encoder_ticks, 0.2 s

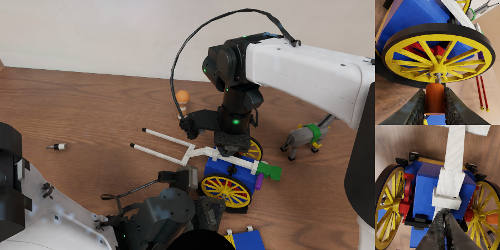R joints 29 113 96 -72 -1 -59, 331 -65 130, 1 0 -100, 100 -4 1, 0. L joints -57 95 19 50 -11 -59, 223 -49 80, 63 -65 -43, -20 -67 72, 18. Camera -25 2 567, 70 4 -71, 9 -100 3
2383,3337,3142,1230,2042,1379,0,1395,3127,2260,2622,1918,1380,18

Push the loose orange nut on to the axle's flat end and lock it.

2385,3341,3114,1231,2042,1381,0,1395,3126,2263,2622,1916,1381,12
